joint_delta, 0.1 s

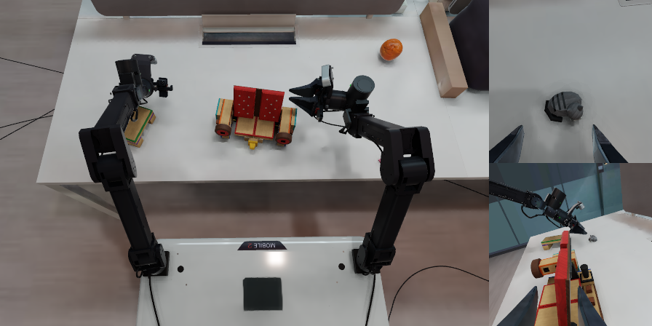R joints 5 121 71 51 -77 13, 460 -101 170, 16 99 0, 96 -15 -24, 37. L joints 8 125 95 -14 10 10, 584 356 61, 70 -7 -71, -11 -99 -1, 62. Camera -42 57 907, 36 -1 -93, -1 -100 1

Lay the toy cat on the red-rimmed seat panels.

L497507498514506502501
